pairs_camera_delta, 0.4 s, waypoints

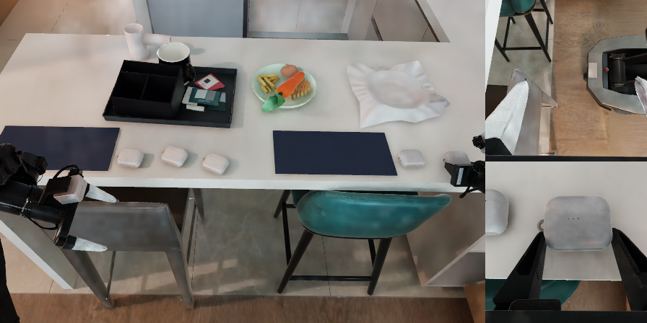R 542 10 915, -3 -31 95, 100 -2 3, 59. L -271 120 729, 82 34 47, 2 79 -61, 100. Camera 751, 2 -61 -79

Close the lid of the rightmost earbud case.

R: position x=+9 y=+7 z=+12 rotation rx=-0.4 ry=+0.2 rz=+0.7 grip=-40 | L: position x=+0 y=+0 z=+0 rotation rx=+0.0 ry=+0.0 rz=+0.1 grip=+1
